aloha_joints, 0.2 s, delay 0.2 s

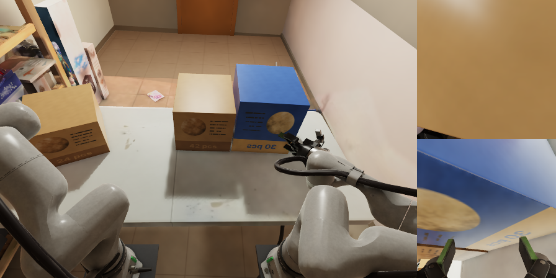R joints 66 -82 -117 -154 -29 189 -14, 521 -377 137, 81 51 -29, 2 -51 -86, 91. L joints 56 51 -9 -71 -33 127 143, 583 850 127, 51 -22 -83, -83 -38 -41, 90. Camera -230 22 919, 69 -4 -72, -1 -100 5
[0.985, 0.889, -0.154, -1.236, -0.572, 2.209, 2.501, 1.00, 1.160, -1.440, -2.046, -2.688, -0.507, 3.307, -0.239, 1.00]

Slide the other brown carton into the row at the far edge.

[0.965, 0.857, -0.169, -1.282, -0.581, 2.225, 2.499, 0.99, 1.178, -1.485, -2.036, -2.613, -0.511, 3.265, -0.249, 1.00]
